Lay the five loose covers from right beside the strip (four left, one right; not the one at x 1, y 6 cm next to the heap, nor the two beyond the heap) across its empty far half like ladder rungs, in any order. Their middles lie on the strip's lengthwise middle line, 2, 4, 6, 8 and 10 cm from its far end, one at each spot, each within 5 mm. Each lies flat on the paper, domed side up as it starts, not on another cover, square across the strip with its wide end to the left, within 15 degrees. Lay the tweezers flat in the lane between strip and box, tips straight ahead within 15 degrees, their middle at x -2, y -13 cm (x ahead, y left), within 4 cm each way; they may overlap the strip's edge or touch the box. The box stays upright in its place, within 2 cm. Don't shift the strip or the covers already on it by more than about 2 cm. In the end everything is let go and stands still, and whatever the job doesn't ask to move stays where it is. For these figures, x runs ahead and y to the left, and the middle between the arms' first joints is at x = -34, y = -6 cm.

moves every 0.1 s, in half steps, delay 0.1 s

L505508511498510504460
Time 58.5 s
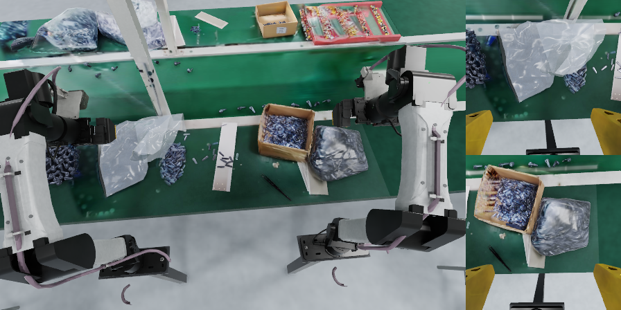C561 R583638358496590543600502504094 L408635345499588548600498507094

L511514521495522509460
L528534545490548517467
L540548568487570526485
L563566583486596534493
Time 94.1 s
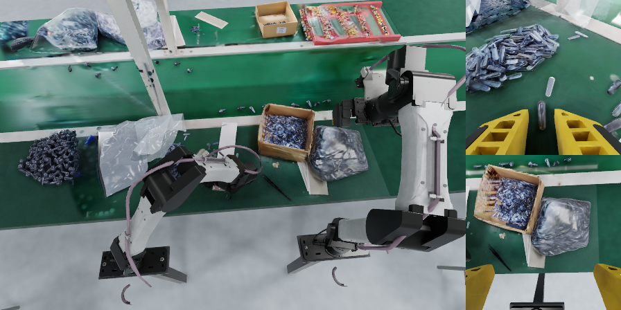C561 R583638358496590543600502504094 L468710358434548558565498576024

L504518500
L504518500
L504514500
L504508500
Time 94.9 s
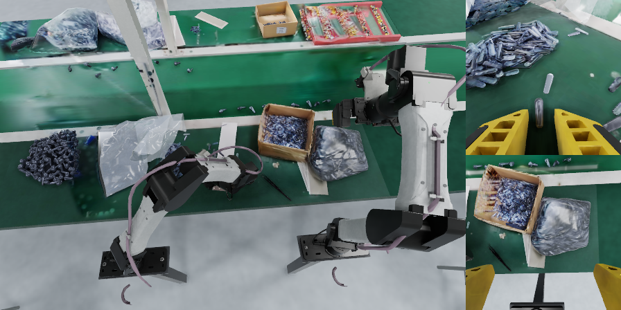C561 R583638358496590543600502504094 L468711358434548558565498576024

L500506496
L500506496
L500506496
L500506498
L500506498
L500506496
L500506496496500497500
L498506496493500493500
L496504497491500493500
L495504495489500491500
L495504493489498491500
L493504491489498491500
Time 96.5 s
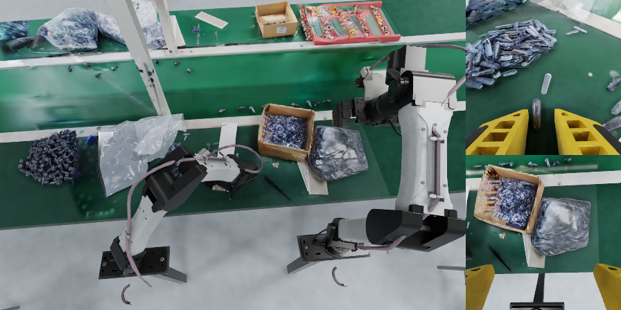C561 R583638358496590543600502504094 L468711359435549558565499576024

L493502491491498493500
L493504491493498493500
L493502491493498493500
L493502491491498493500
L493504491491498493500
L493504491491498493500
L493502491493498493500
L493504491493498493476
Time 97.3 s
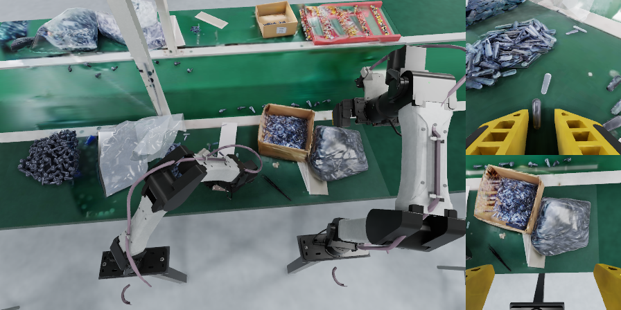C561 R583638358496590543600502504094 L468711359435549558566499575024

L493502491493498493476
L495502491491498493494
L495500491491498493495
L495502491491498493495
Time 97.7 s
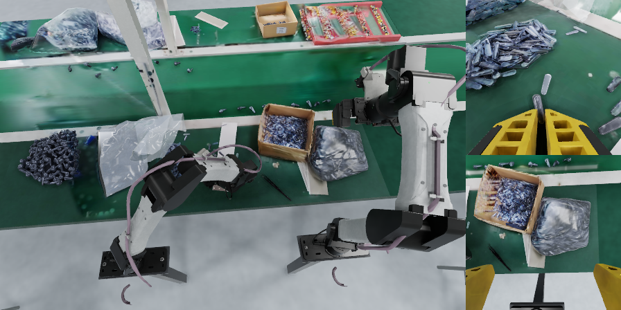C561 R583638358496590543600502504094 L468711359435549558565498576006

L495502491491498493495
L495502489491498495495
L495502489491498495495
L495502491493498495495
L495502491494500497495
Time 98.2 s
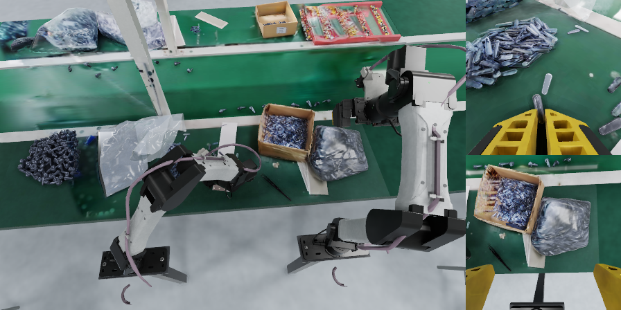C561 R583638358496590543600502504094 L468711359435551557565497576006

L495500491
L497502492
L498500496
hold
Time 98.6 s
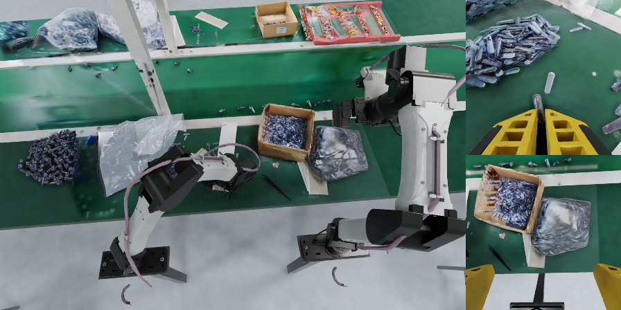C561 R583638358496590543600502504094 L468711358436553556565498576006

hold
hold
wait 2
L500500500500500500516
L500500500500500502516
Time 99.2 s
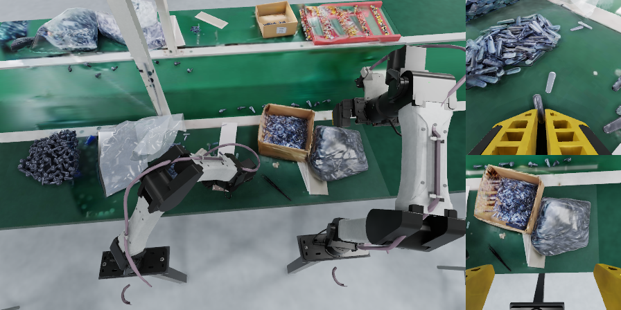C561 R583638358496590543600502504094 L468711358436554555565498576008

L500500500500500502511
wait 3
L500498502
L500496502
L497492504502496500500
L491486507502492500500
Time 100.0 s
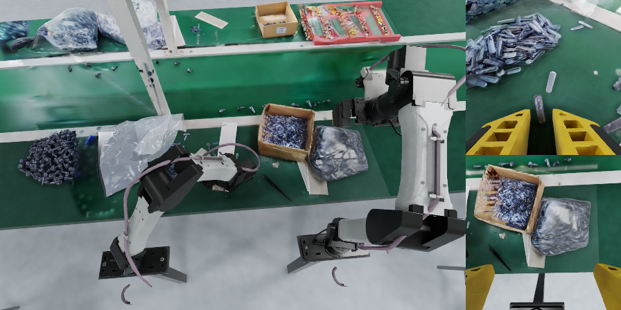C561 R583638358496590543600502504094 L468711358436554555565499576020

L487488512504490500500
L488490520508488499500
L492496519510490501500
L496500519510494501500
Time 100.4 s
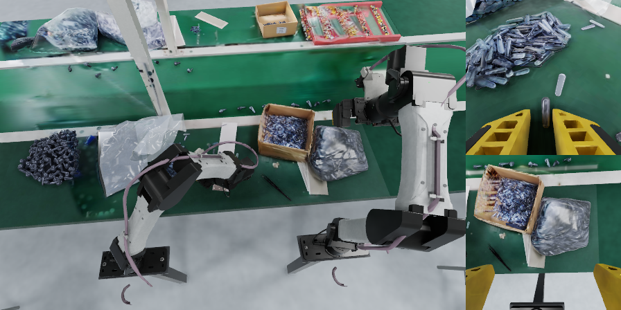C561 R583638358496590543600502504094 L465711357434556550560501580020

L500502518510498503500
L498502518508500503500
L498502518508500503500
L498502516506500503500
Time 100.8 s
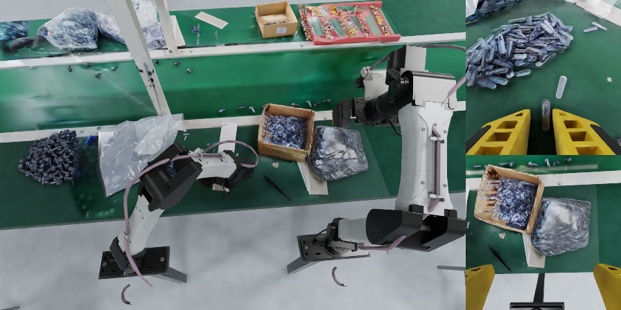C561 R583638358496590543600502504094 L465711357433556549559500581020

L498502514506500503500
L498502514506500503500
L498502516506500503500
L498502514506500503500
L499500510
L500500504
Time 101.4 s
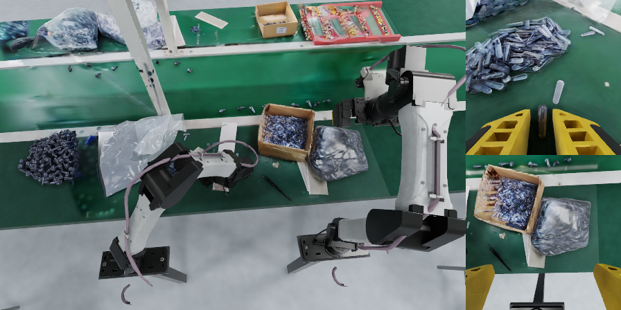C561 R583638358496590543600502504094 L465711359432553551559499580020

hold
hold
hold
L502502502500498498480
L502502502500500498480
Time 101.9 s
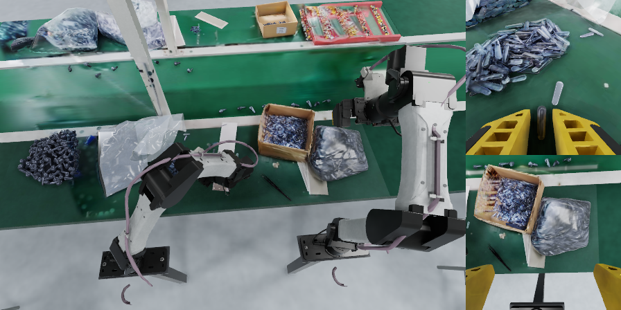C561 R583638358496590543600502504094 L464711359432552551560499580013

L504500500500500498495
L504500498500500498495
L504500498500500498495
L504500498
L504500498
L504500498
L506500497
L504500498
L504500498
L504500498
L504500498
L504500498
L506500497
L504500498
L504500500
L504500498
L504500498
L504500498
L513468505507500489495
L522436511514500480495
L524416515517502478495
L528398517519504475495
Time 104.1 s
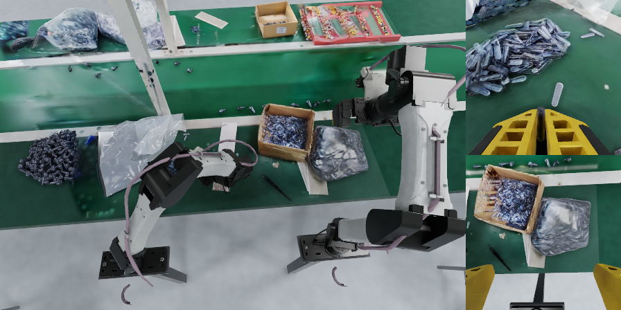C561 R583638358496590543600502504094 L465711360433554550558497581006

L522400515509514491495
L518416512497524506495
L515434508477538525495
L515440504462550537495
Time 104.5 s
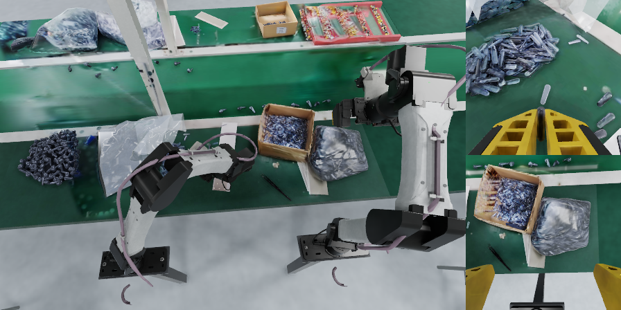C561 R583638358496590543600502504094 L467705360438559552561496579006

L517440504450564548495
L519440504442572555495
L521440504435580560495
L521440504431584563495
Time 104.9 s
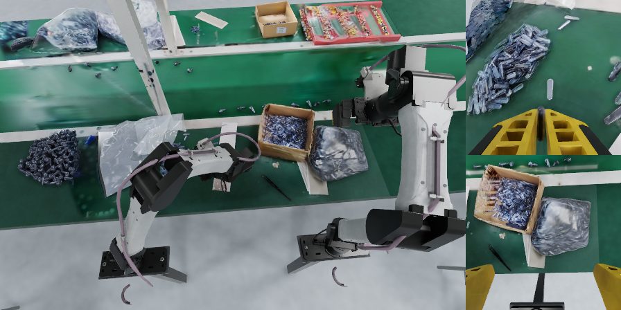C561 R583638358496590543600502504094 L467705359438561549576533555006

L522442501429588563495
L522442501427590563495
L524442499427592563495
L528440501427594563495
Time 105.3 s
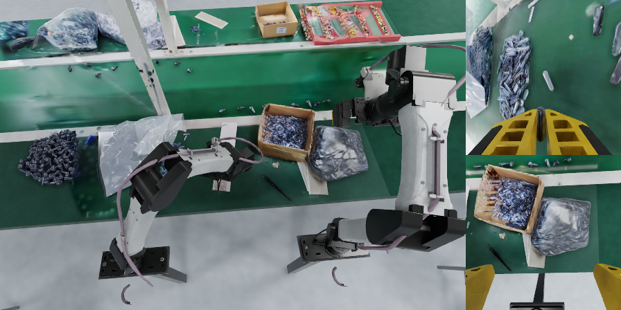C561 R583638358496590543600502504094 L467705358438563547572569503006

L528442499427594563495
L528442501427594561495
L528444499427594561495
L526446499427594559495
